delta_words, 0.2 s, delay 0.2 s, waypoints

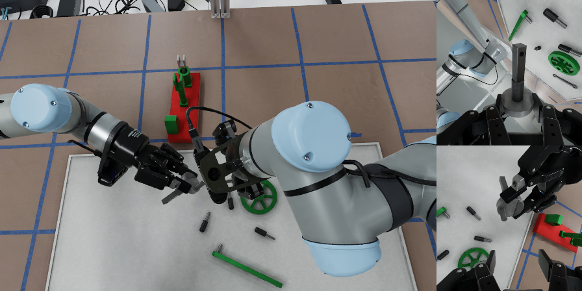R -7 584 219, -32 91 25, -38 -36 85, 64. L -82 614 193, 85 26 -46, 17 68 71, 46. Camera 792, -3 91 41, 100 4 0

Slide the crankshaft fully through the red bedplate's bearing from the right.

R left 58 up 2 near 40 tipaway 8 ccw 20 tipleft 1 open 1 L tipaway 0 close 40
